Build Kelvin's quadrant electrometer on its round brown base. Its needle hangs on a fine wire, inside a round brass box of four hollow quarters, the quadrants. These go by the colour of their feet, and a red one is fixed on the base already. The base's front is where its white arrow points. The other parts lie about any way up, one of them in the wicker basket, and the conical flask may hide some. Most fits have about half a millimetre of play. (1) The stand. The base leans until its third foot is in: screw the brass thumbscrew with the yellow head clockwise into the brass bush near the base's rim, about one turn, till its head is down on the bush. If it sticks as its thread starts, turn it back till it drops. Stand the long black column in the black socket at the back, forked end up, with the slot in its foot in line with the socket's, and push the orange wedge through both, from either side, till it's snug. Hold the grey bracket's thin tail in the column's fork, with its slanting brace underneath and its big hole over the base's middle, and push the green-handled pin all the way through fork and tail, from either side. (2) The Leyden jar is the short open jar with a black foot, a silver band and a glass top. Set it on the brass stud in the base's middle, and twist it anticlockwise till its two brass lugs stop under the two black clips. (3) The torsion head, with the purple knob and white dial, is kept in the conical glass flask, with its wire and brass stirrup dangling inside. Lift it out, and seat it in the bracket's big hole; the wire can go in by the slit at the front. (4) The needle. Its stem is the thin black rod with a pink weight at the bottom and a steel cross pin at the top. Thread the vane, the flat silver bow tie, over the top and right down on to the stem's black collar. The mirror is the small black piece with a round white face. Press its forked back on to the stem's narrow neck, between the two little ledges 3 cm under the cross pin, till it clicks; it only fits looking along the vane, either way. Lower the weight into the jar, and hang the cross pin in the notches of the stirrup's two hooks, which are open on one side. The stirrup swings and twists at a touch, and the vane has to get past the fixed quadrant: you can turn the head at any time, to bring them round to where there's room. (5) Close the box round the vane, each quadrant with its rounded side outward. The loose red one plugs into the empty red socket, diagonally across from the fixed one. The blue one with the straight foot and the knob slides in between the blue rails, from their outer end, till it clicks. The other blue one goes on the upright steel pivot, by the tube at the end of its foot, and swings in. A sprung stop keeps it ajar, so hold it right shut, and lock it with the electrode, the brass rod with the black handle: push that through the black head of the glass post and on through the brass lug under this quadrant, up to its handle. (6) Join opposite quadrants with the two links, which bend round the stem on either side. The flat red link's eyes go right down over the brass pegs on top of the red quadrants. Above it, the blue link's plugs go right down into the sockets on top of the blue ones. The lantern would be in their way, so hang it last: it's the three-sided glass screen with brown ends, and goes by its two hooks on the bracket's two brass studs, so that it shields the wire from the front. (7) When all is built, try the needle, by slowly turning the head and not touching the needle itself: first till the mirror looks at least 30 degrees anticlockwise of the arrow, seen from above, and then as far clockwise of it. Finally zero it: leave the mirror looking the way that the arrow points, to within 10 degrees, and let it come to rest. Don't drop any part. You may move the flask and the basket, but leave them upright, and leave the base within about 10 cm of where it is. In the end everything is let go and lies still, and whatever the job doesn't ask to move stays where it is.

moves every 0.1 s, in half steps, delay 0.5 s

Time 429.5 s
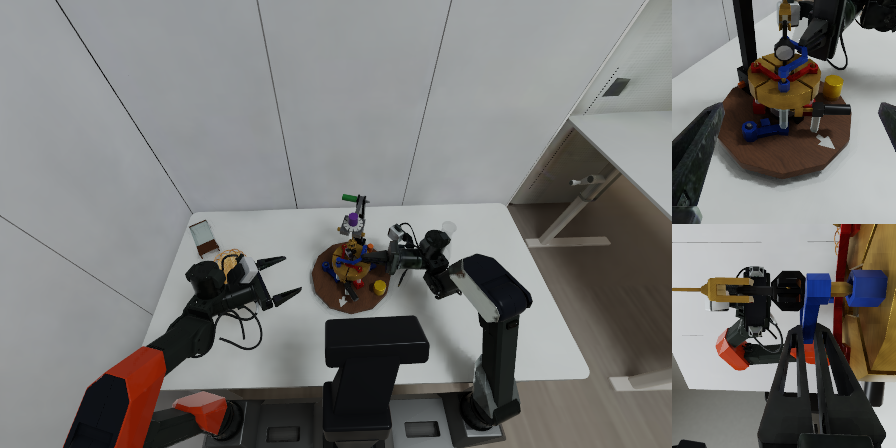C552 R512672353400500504500600501006 L470655332586516548549499413091

R500508500
R498512498500502500495
R500512500
R500508500
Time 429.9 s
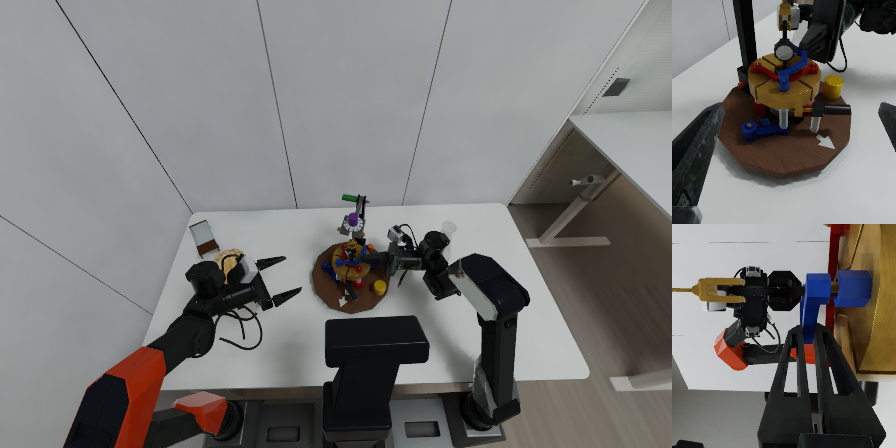C552 R512673353400500504500600500006 L470655332586516548549499413091

R500506500
R500506500
R500506500
R500506500
R500506500
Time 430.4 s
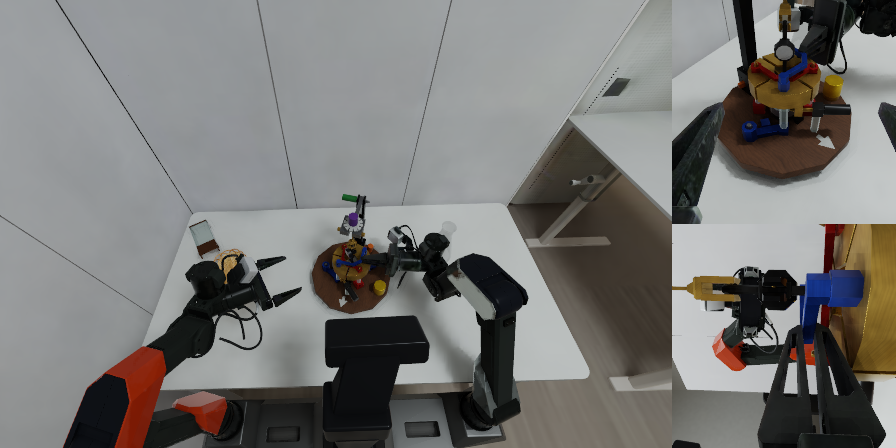C552 R512674353400500504500600501006 L470655332586516548549499413091

R500504500
R500504500
R500504500
R500504500
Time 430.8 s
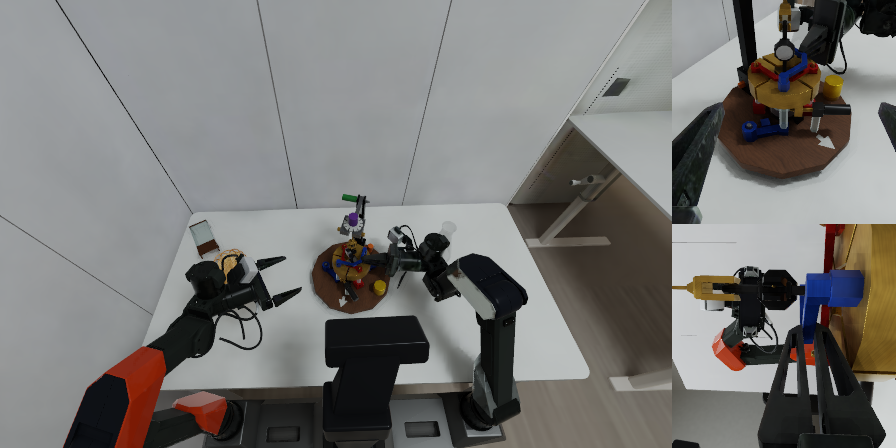C552 R512674353400499504500600502006 L470655332586516548549499413091

R500504500
R500504500
R500504500
R498500500
R498496500
R498496500500500500514
R498496500502498500509
R498494498504498500505
R498496498
R498496498
R498496498
R510494499
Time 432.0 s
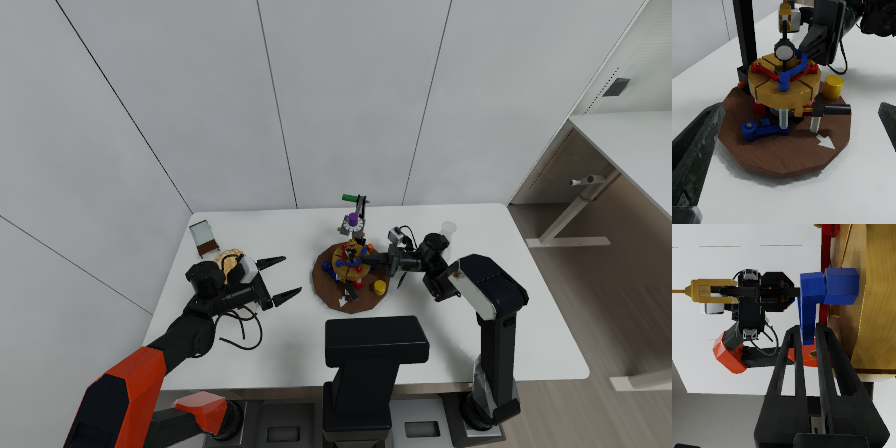C552 R512674353400500505500600500011 L470655332586516548549499413091

R524490499500498502500
R532486500
R536484502
R532480502
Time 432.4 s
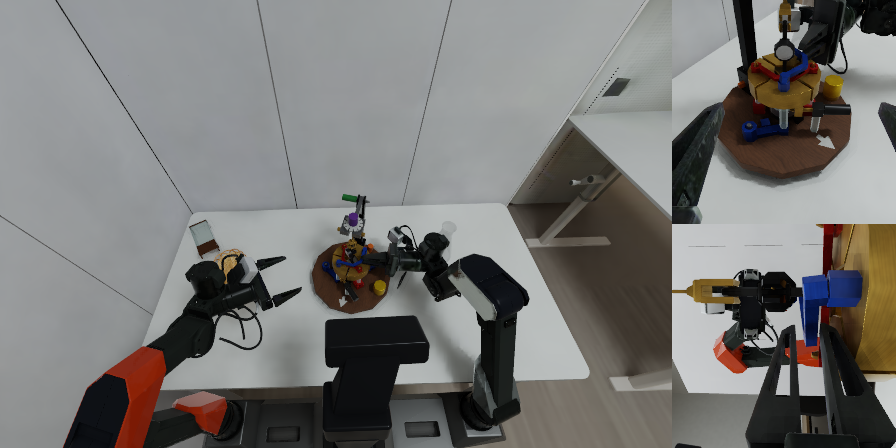C552 R512674353400500505500600500014 L470655332586516548549499413091

R526480501
R522478501506502502500
R520478501506502502500
R522478501
R522478499506500502500
